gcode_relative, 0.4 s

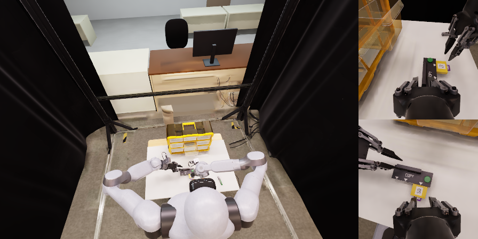R 348 -52 72, 17 12 -98, 27 -96 -7, 33. L 423 41 69, 6 -72 -69, -99 -13 4, 25. Camera -80 74 1383, 63 -3 -78, -9 -100 -3

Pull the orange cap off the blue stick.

T1 G91 G1 X8.1 Y-22.0 Z6.8 A4.1 B-8.1 C12.9 S32.5
T2 G91 G1 X16.3 Y53.4 Z3.0 A7.4 B3.6 C13.2 S25.8
